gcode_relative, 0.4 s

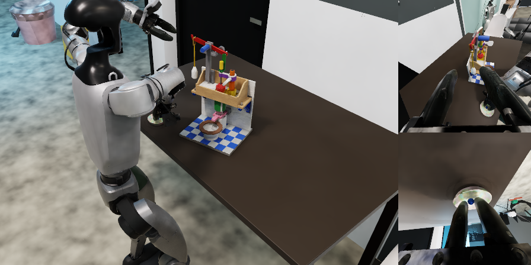R 230 164 24, -1 49 -87, -100 -2 0, 11. L 309 169 330, 62 -66 -42, -76 -64 -12, 40. Camera -293 -829 783, 47 65 -60, 81 -58 0

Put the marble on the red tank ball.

T1 G91 G1 X16.9 Y-10.9 Z40.7 A-0.8 B-4.9 C-4.6 S0.0
T2 G91 G1 X0.0 Y0.0 Z0.0 A0.0 B0.0 C0.0 S40.8
